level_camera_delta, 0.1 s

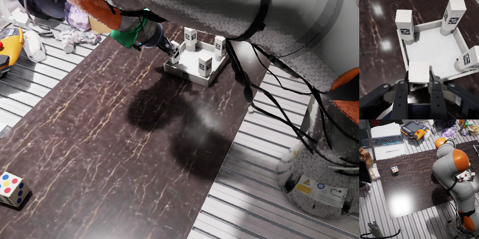R -47 678 859, 41 82 40, 70 0 -71, 30. Camera 756, -2 76 65, 100 3 0

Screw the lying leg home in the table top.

R500500500500500500537
